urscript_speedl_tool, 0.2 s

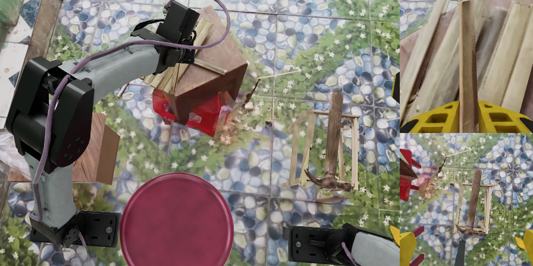R 360 414 184, 2 90 44, 100 0 -4, 94. L -73 685 429, 4 82 58, 100 2 -10, 14. Camera 1090, -2 97 26, 100 2 0

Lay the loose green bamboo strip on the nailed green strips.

speedl(in_tool([0.000, 0.000, 0.000, 0.00, 0.00, 0.00]), a=5) # right
rq_move(0) # right
speedl(in_tool([0.000, 0.002, -0.001, 0.00, 0.00, 0.00]), a=5) # left
rq_move(255) # left
